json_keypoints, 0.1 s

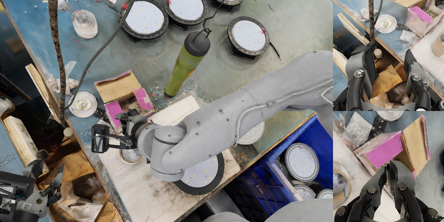R 472 85 112, 64 11 -76, 72 -45 53, 5. L 442 302 159, 65 -64 -40, -70 -71 0, 39. Camera 329 166 748, 14 -31 -94, -53 -82 19
{"right": {"points": [395.9, 72.3, 203.5, 463.5, 91.0, 105.4, 481.2, 79.8, 118.6]}, "left": {"points": [364.0, 379.4, 207.1, 421.6, 281.2, 159.0, 463.1, 323.6, 158.8]}}

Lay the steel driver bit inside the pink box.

{"right": {"points": [407.8, 70.4, 195.8, 477.2, 87.9, 98.9, 491.5, 78.9, 109.6]}, "left": {"points": [363.9, 379.2, 206.9, 421.9, 281.3, 158.9, 462.8, 323.1, 158.6]}}
